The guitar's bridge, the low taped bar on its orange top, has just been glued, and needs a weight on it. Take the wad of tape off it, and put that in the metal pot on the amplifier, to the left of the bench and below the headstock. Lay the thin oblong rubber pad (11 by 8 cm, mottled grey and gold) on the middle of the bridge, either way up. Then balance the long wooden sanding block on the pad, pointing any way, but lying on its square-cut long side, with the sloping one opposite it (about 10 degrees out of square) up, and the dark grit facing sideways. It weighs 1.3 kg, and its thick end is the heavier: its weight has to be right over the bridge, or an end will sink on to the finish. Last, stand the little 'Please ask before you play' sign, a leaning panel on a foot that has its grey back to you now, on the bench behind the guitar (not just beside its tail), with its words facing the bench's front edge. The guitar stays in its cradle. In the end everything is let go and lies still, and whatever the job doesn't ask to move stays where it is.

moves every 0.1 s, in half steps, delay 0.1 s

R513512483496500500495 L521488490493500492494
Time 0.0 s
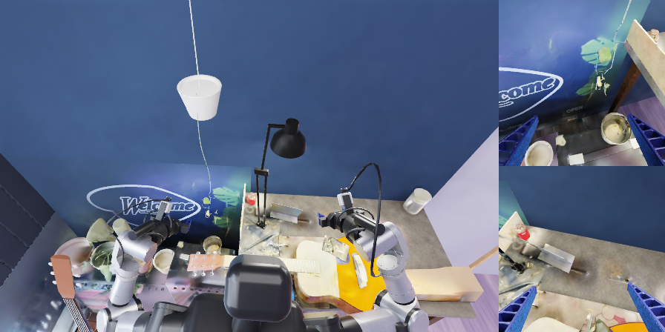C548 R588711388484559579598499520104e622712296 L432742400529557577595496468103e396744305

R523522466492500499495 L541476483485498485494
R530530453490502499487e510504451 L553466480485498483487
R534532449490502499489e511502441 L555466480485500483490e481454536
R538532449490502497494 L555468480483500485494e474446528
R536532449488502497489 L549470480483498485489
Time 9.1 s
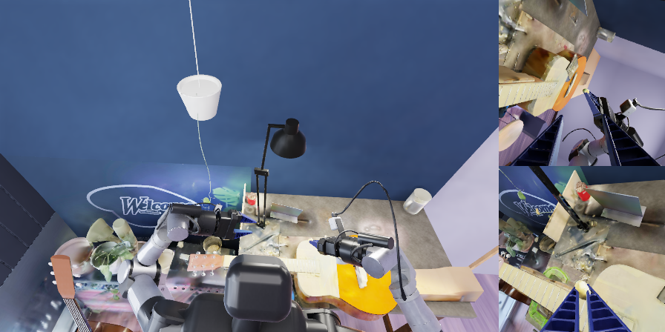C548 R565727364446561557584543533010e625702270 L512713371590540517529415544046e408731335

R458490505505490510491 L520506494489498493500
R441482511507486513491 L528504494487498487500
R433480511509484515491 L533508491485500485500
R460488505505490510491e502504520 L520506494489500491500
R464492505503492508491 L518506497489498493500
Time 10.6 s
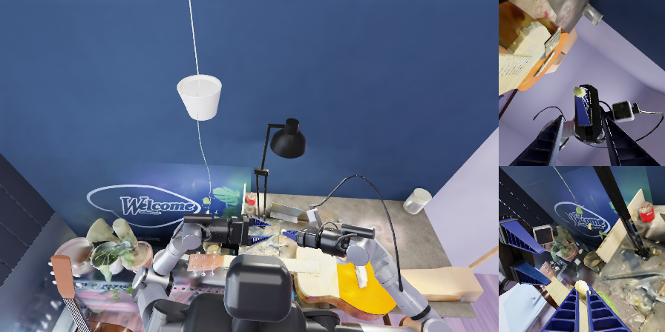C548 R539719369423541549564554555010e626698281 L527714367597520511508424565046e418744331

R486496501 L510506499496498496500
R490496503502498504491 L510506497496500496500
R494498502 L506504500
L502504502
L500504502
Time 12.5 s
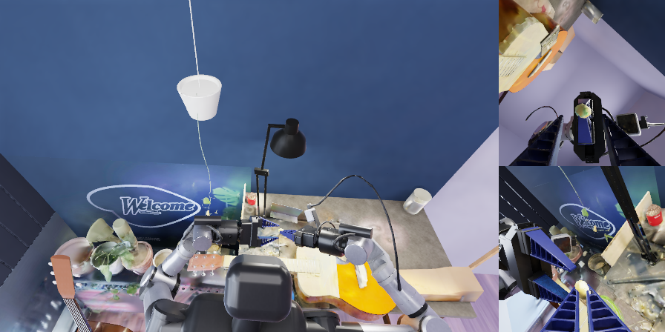C548 R536718370421538548561555557010e626699283 L536717368598518512506426568046e424747332

L512500501
L512500501
L512500501
L512500499
L510500499
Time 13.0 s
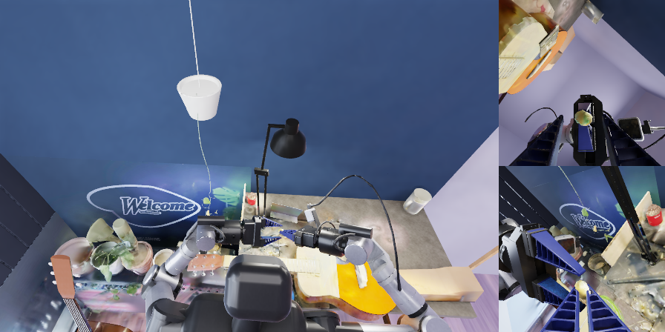C548 R536718370421538548561555557010e626699283 L538717369598518512506426568046e426747333

L504500500500500500460
L502498500500500500460
L500498500502500500469
L500498500502500500486
L500498500500500500486
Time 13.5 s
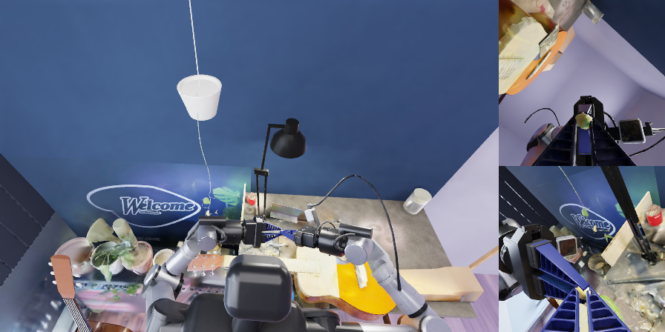C548 R536718370421538548561555557010e626699283 L539718369598518512506426568015e427747333

L500498500500500500486
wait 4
R500500498498500500527
R500500498500500500528
R500500500500500498520
hold
hold
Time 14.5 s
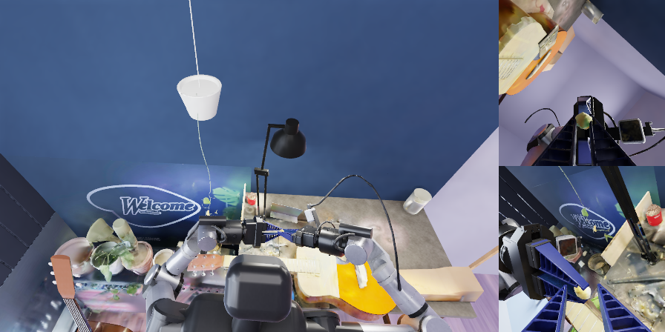C548 R536718370421539548561555557035e626699282 L539717369598518512506426567015e426747333

hold
hold
R519492488500500500507 L480498498
R538484479500500500507 L458494495
R543484483500502502512 L438496501500500502490
R541490489500502500509 L430498503500500506490
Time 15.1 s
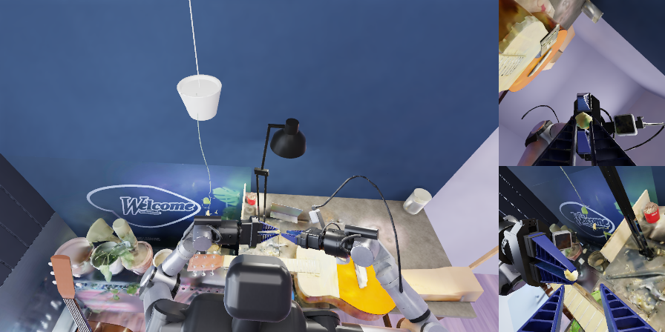C548 R541716367421539547561555556043e626702279 L534716368598518511506426567015e423746332

R537494489500502500505 L431502509500498506490
R528496494496510502500 L433506513501500510490
R522500498490518503500 L431512519501502516490
R518502499488520501500 L430510528501502516490
R510500499494512500500 L459504519501500510490
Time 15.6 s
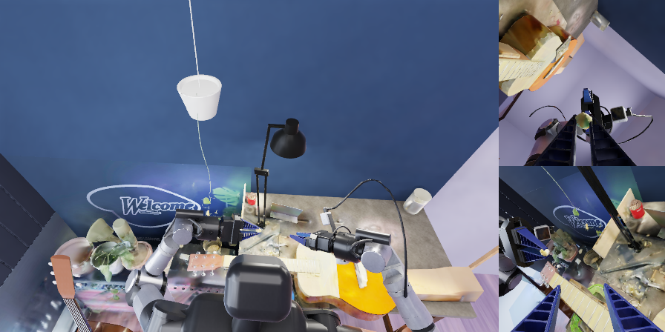C548 R549716365425541552565559547050e625706274 L516717370596527509514427567015e412742329

R510502497494512500505 L459506519501500510490
R516504499490518501505 L443512518501502514490
R518504499488520501500 L430512530499500516490
R510502499494510500500 L459506517499500510490
R510504501494510500500 L459506519501500508490
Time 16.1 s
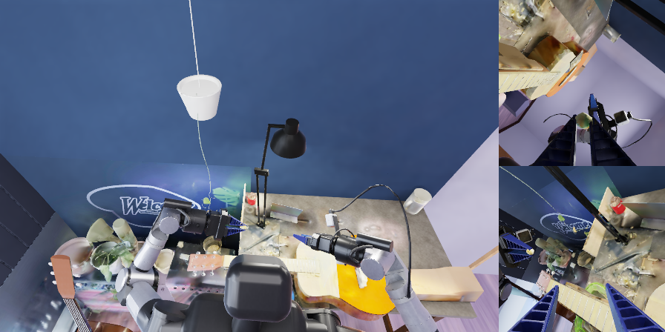C548 R552717365433545559570564532054e625705270 L503720375592538508523429566015e406735330

R516508503490518501500 L443512518501504514490
R518508501488520501500 L430510528499502516490
R508504499494510500500 L459504517501500508490
R510506499494510500505 L459506517501500508490
R516508501490518501505 L441512521499502514490
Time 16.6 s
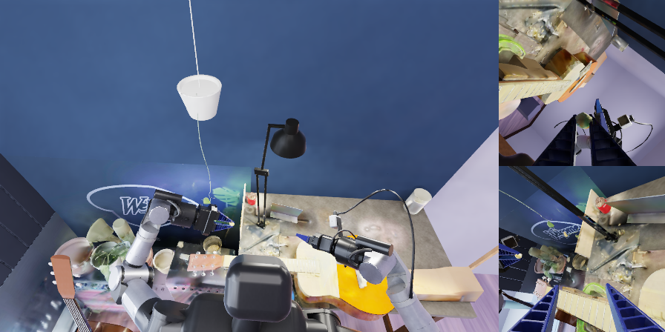C548 R556718365440549564572567517055e625703267 L490722379588547506532431565015e402729331

R518510501488520501500 L430510528499500516490
R510506499492510499500 L459504517501500510490
R510506501492510499500 L461508517501500510490
R516508503490518501500 L443518520501504516490
R518512501488520501500 L432522525499502518490
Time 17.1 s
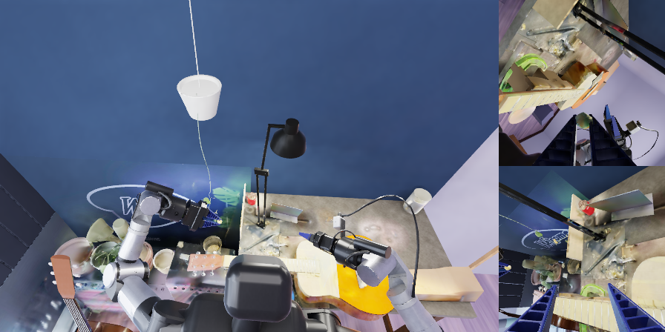C548 R560720365449554567573569499059e625701266 L477725383582557505541435563015e400723332

R510508499492510501500 L461512517499500510490e482464497
R510506499494510498505 L465522517499500512490e482462495
R518508501490518501505 L449538520499502518490
R518510501488520501500 L442544525500502522490
R510506501492510499500 L465524515499502512490
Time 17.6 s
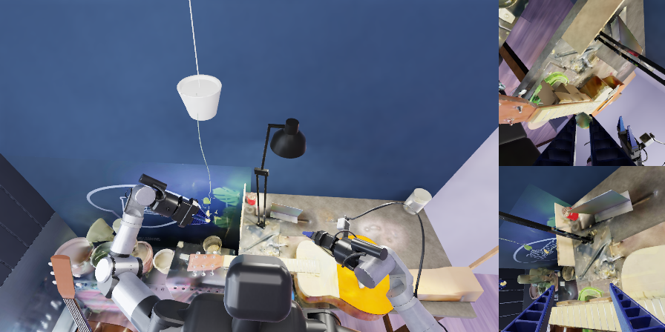C548 R564722366459560569570569481063e624698266 L464731388574568503552441562015e397714333

R510506499492510499500 L475532514499502512490e494474500
R518508501490518501500e501494508 L469552516502502520490e496472502
R520510502488520501500 L461564519500502524490
R516510503488518501505 L473566518500504520490
R518510503488520501505 L485570515500504520490
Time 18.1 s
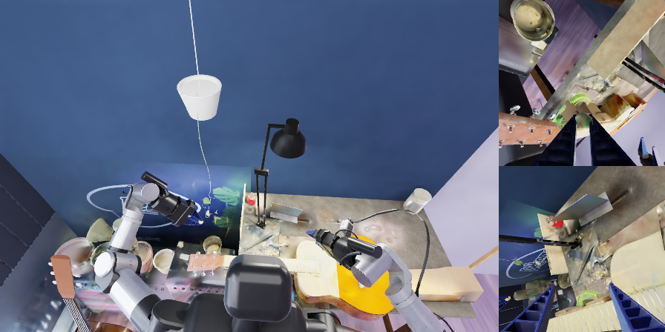C548 R568724366469566568565567464064e625695267 L456743393562579502562449559015e398710334

R520510502488520501500 L489572513500504520490e509498509
R512506501492510501500 L495540508499502510490e500490504
R514504501492512501500 L496542504499500510490
R518508501488518501500 L503560508501502516490
R520508502488520501500 L506576506499504518490
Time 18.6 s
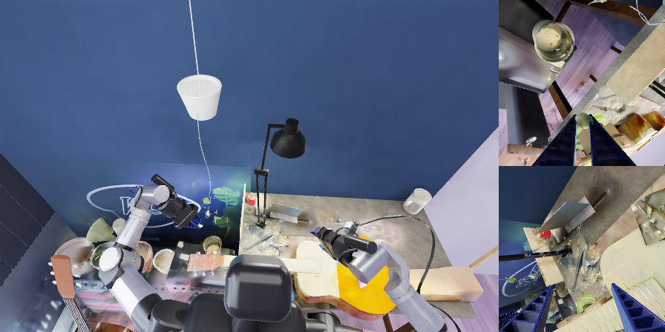C548 R572726366477572566558564450067e625691269 L454756395552585501569457558015e400710336

R512504503494512500500 L504544504501502510490
R512506501494510498505 L504542506501502510490
R518508501488516501505 L505562508501502514490
R520508502486520501500 L510574503499504516490
R512504503494512500500 L502544502499502510490
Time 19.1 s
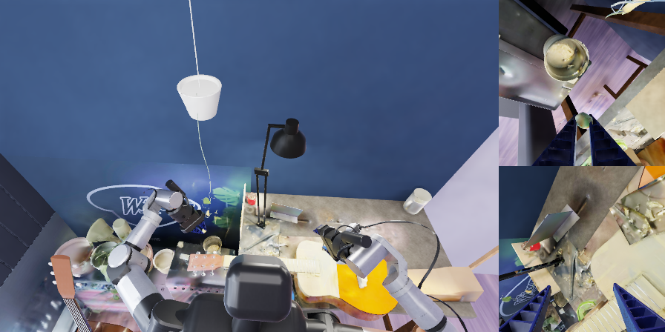C548 R576729366486578560547559434071e624686273 L456773397540592500576467556015e404715339

R514506503494512500500 L504544504499502510490
R520510500488520501500 L505560510501502514490
R520510500486520501500 L510564503499502514490
R524512502484524501505 L504550506501502512490
R528514502482530501505 L502542506501502510490
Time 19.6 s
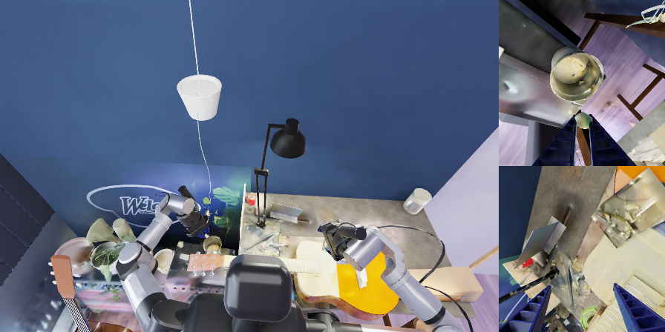C548 R580730367493583555537553424072e623682276 L457786398530595499580475554015e409719341

R530514502480530502505 L500526502
R530516502480530504500 L500508502
R530516504480532504500
R530516502480530504500
R532514502480530502505
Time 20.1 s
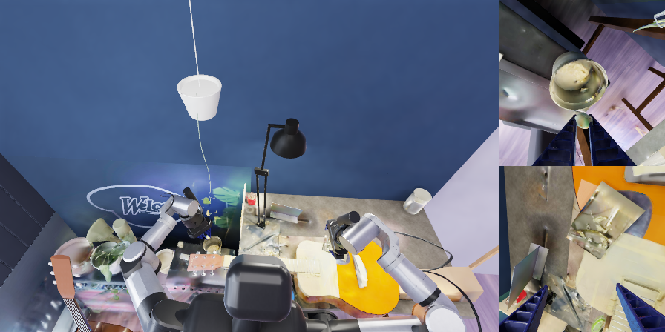C548 R588734367505592538509538408078e620673285 L458791399527596499581478554015e412720343

R532514502480532502505
R530514502480532502505
R532516502480532504500
R532516502480532504500
R532516502480532502500
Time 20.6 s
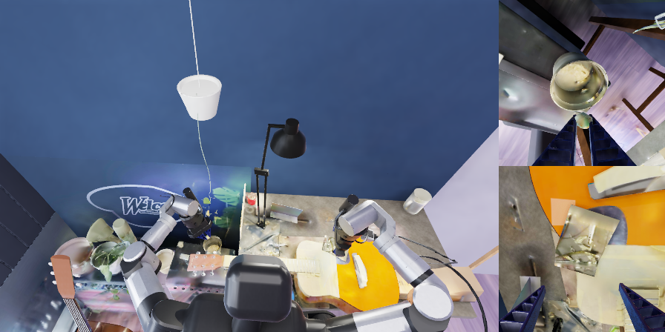C548 R595738367510598518480520404084e616667294 L458791399526597500582478554015e412720343

R518508503488518501500
R518506501490516501505
R518508499488518501505
R518510501488518501500
R512506501494512500500
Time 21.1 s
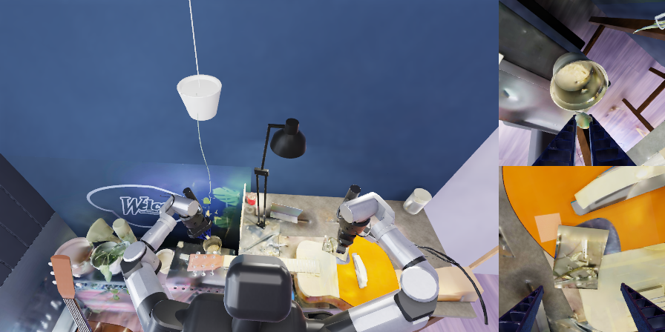C548 R600741367511599504462508408088e612665301 L458791399526597500582478554015e412720343

R512504501494510500500
R512504499492510501500
R512506501492510501500
R512506501494512500500
R512506499494512500500
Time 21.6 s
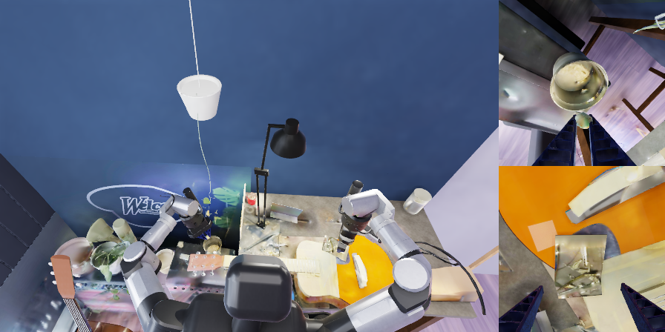C548 R603742368510599497453502412089e610664305 L458791399526597500582478554015e412720343

R508504499494508500500
R504502500
hold
hold
hold
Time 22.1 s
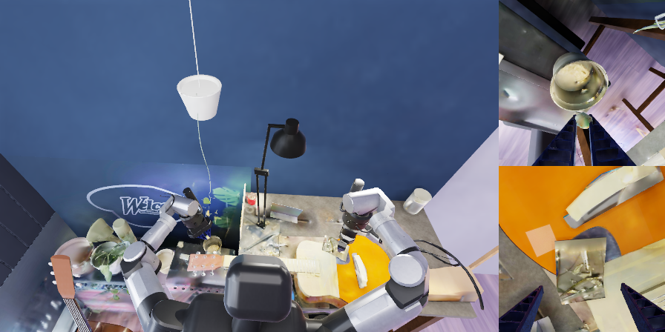C548 R604743368509599494449500414089e609664307 L458791399526597500582478554015e412720343

R500508498 L506524502
R500518500 L512546505
R500528500 L516560501
R500534500 L514564501
R500530500 L514562497
R500524498 L512558495
